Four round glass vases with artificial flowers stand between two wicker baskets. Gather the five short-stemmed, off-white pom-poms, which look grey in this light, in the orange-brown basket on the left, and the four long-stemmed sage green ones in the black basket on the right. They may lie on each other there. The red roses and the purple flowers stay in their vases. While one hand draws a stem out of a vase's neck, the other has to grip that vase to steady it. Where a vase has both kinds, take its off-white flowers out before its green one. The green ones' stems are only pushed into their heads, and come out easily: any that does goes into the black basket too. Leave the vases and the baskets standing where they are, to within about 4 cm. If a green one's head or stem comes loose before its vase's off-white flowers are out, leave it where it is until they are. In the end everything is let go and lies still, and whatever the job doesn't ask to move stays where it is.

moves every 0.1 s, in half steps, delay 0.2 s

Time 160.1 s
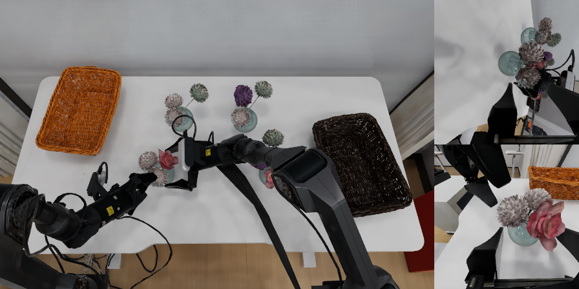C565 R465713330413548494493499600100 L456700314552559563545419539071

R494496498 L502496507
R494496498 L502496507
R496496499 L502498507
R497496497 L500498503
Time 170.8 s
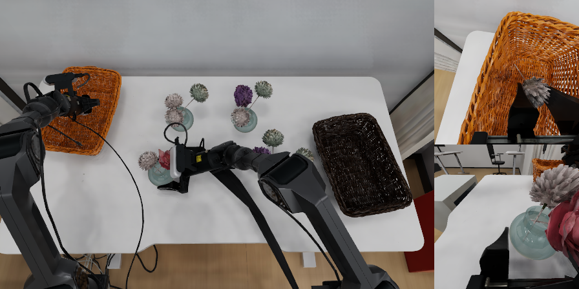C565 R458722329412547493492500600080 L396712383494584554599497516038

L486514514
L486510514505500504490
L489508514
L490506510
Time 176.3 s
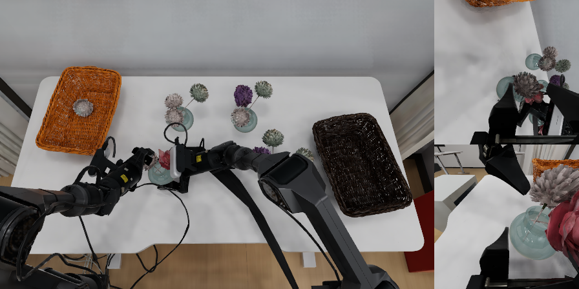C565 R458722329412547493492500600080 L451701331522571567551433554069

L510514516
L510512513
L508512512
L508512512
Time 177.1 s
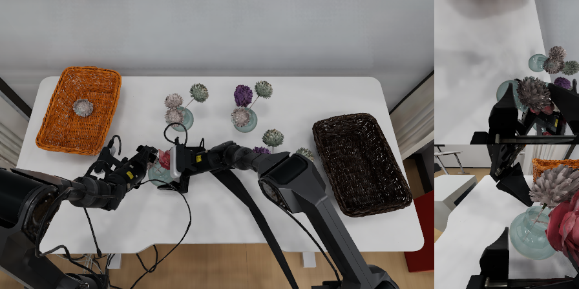C565 R458722329412547493492500600080 L452706335522571567550433555069

L506502502
L504502501
L504500501
hold
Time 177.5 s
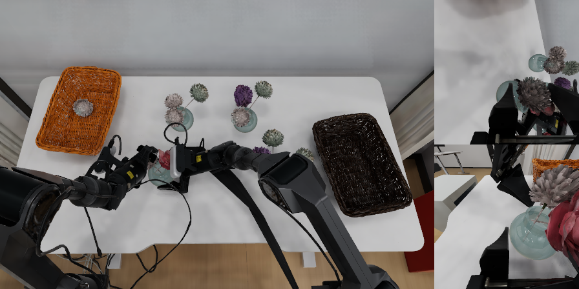C565 R458722329412547493492500600080 L452706335522571567550433555069

hold
hold
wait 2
L500500500502500501460
L500500500500500500460
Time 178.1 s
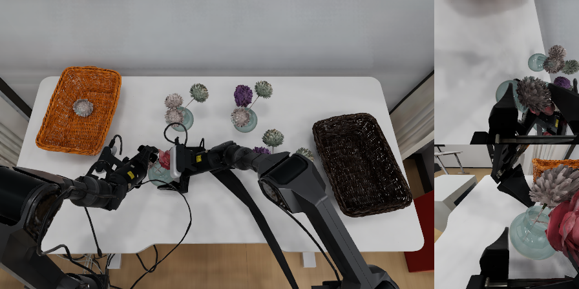C565 R458722329412547493492500600080 L453706335523571567551433554069

L498500499500500500473
L498500499500500500487
L498502499500500500487
L498502499500500500487
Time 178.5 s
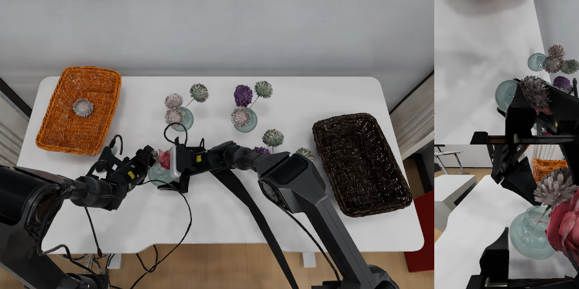C565 R458722329412547493492500600080 L453706335523571567551433553042

L482484506
L467466515
L458448520499500502490
L453440523500498503490
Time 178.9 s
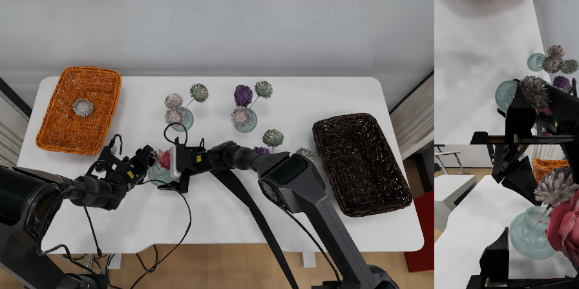C565 R458722329412547493492500600080 L452705336523570567551432553042

L458440520
L460442517501496506490
L474462510
L485480503
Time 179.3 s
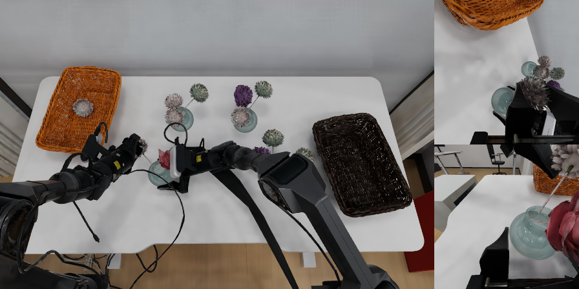C565 R458722329412547493492500600080 L446696340523570568551432553042

L493490499
L494492501
L494492501
L494494501
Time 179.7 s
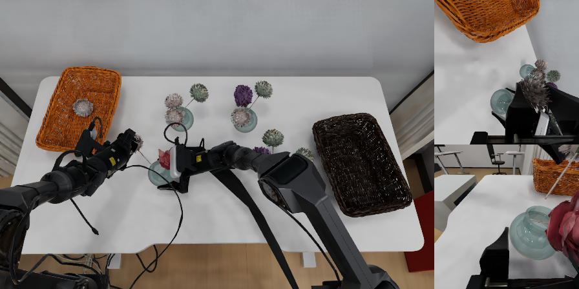C565 R458722329412547493492500600080 L444693340521570568552433553042

L497494500
L499496502
hold
hold
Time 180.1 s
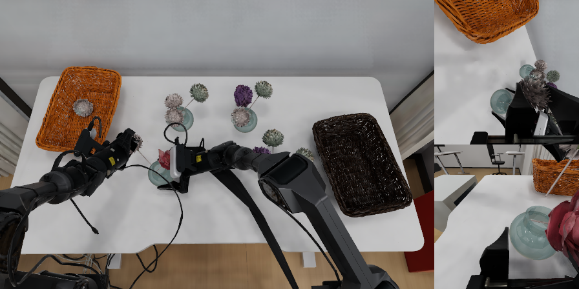C565 R458722329412547493492500600080 L443692340521570568552433554042

hold
hold
R500500500500500500520 L491498505497494500490
R500500500500500500520 L480496512494490501490
R500500500500500500513 L465492521490484502490
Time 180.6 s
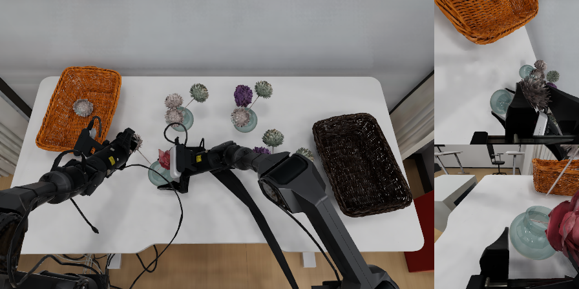C565 R458722329412547493492500600083 L443692341520570568552433554042

L456490526486478504490
R513480500 L449488528485476506490
R524460502 L443490528482474506490
R534444502 L440492529481474505490
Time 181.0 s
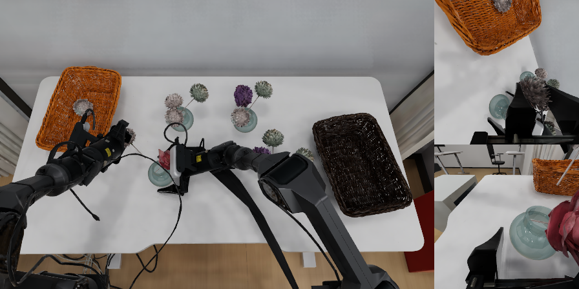C565 R458722329412547493492500600099 L438690345513574566547437561042

R540432504 L438494529477474502490
R541440510502506501500 L434500526474476500490
R540450514503514500500 L433502525473478498490
R542466519504526501500 L429506527473480496490
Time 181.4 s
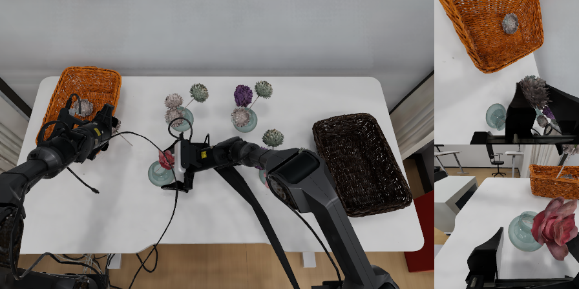C565 R462714330412547494493499600099 L428686351501579561540444573042

R545478524507536501500 L428506529474480494490
R549492525509542502500 L426510527474482491490
R552502525509546502500 L426514527472482490490
R536500519507532501500 L452516515481490492490
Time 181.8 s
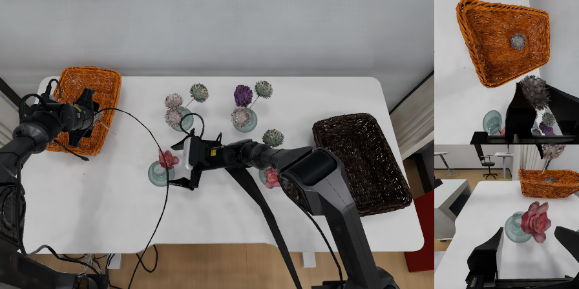C565 R469710332412547507507498600099 L415684357495586550529453584042

R533504519509532502500 L453520513479490491490
R534504518509534505500 L444522518479490488490
R525502510507526504500 L460520514483492489490
R523500513509528508500 L455528515482492488490
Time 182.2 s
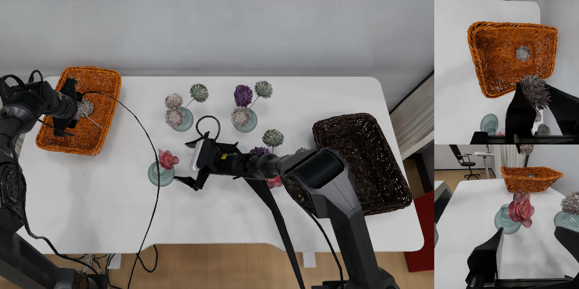C565 R476712336416547527529495596099 L404685362495591540520461590042

R523500516510534510500 L451538519480492486490
R525506523513540513500 L449554525477492484490
R526514532511542512500 L445566523476490483490
R521516543511542514500 L458576520477492484490
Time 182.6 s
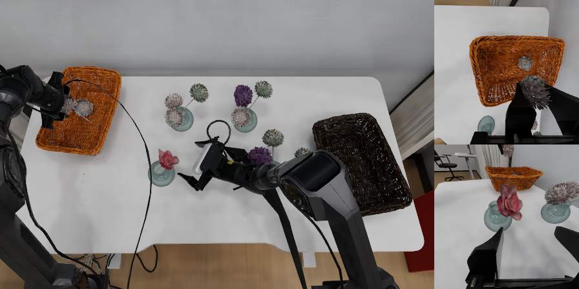C565 R480713338420544542543493590099 L397687365498594533514467593042

R517512552513542516500 L466584516480492484490
R508506569515540520500 L479582514483494486490
R501498584518538525500 L487578510487496487490
R499492561515524520500 L497552503492498491490
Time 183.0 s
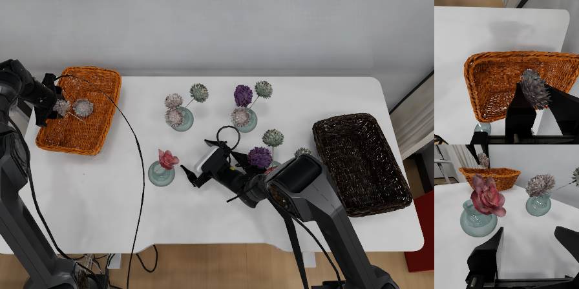C565 R484717344431537562565492576099 L387697370503597523506477597042

R492490558512518517500 L504546501495500493490
R484488557510514516500 L507542501
R480488559510512516500 L506542502
R485492550507510514500 L506542502
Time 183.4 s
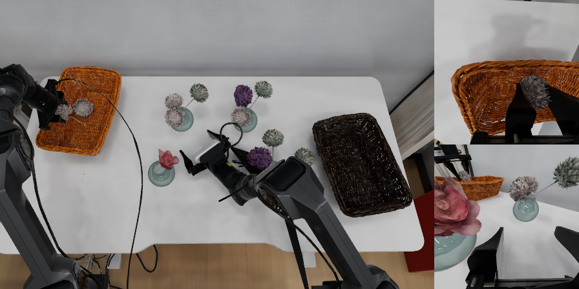C565 R483719356440525576578495562099 L385707371507598518503482598042

R492496532504506508500 L505532504
R489500522502504507500 L506530502
R486500520 L507528501
R485498519 L507530501
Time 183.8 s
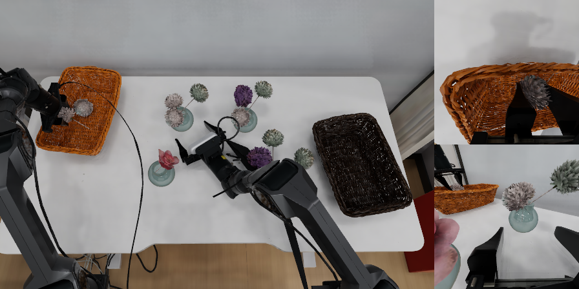C565 R480718364443518580581497558099 L385711371507598517504483598042

R485498516500502503500 L507530498
R484498513 L507528498
R484498510 L507528498
R482498509502500501500 L508528499
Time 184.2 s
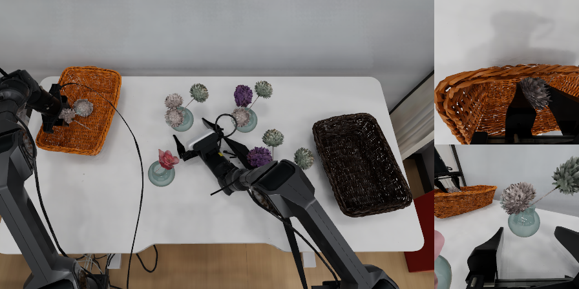C565 R479718367444516581582499557099 L385712372507598518504482598042

R485498509 L508526499
R489498504 L507524498
R493498502 L507522498
R496498499 L507518498
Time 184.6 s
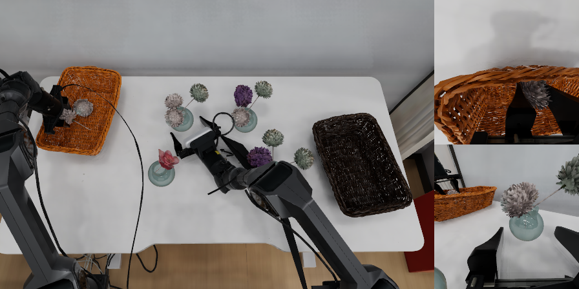C565 R477718369445516582583500556099 L385714372507598518504482598042

R496496499 L507518498
R496496499 L507518498
R496496499 L505514497
R496496499 L503510497
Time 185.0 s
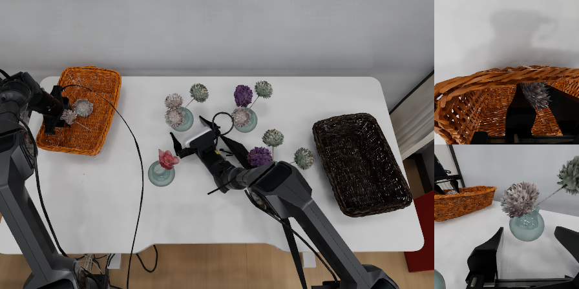C565 R476718369445516582583500556099 L385715372507598517503482598042

R497496500 L501504498
hold
hold
hold
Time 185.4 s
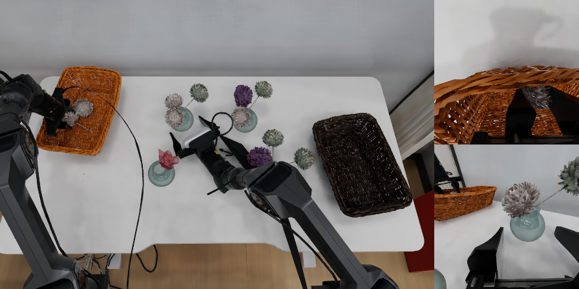C565 R476718369445516582583499556099 L385716371508598517503483598042

L500500500500500500529
L500500500500500500529
L500500500500500500519
hold
hold
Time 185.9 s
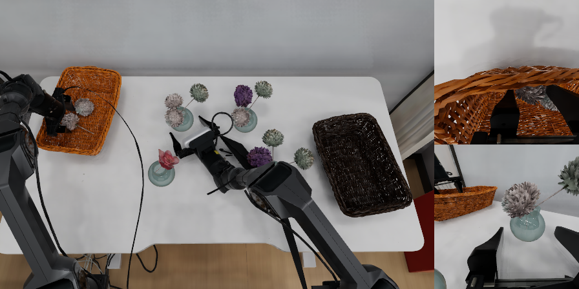C565 R476718369445516582583499556099 L385716371508598517503483598068

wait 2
R494500513 L498478499
R487502525502502501500 L498458496
R481506539 L512438495499504502500
R482516544 L528418494500510503500
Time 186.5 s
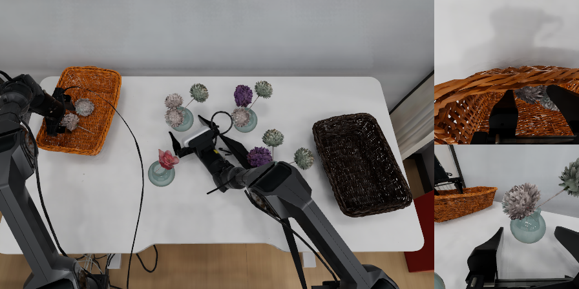C565 R475717370444515582583500556099 L385716372508598517503483598069

R487520535 L548422495501518506500
R494520526 L569434494501526506500
R498518522 L580448493499530507500
R503516515 L556466492498522506500
